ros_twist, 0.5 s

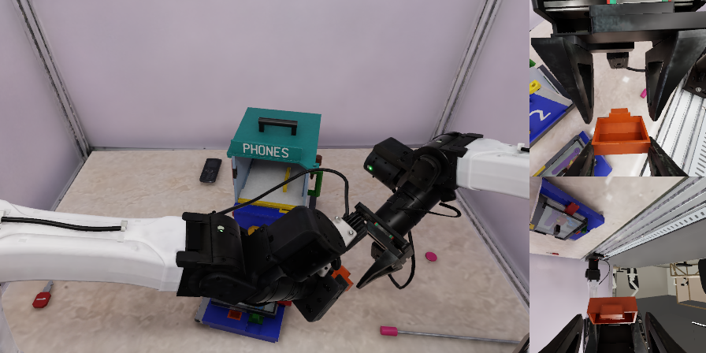R 148 -124 199, -43 71 -56, -84 -54 -3, 61. L 127 -89 202, 43 -61 -67, -84 -54 -4, 50. Camera -174 19 664, 76 -2 -65, -2 -100 0

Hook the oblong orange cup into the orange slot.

right_twist: {linear: {x: 0.010, y: -0.018, z: 0.014}, angular: {x: 0.00, y: 0.00, z: 0.00}}
right_gripper: {position: 0.062}
left_twist: {linear: {x: -0.001, y: -0.001, z: 0.000}, angular: {x: 0.00, y: 0.00, z: 0.00}}
left_gripper: {position: 0.009}
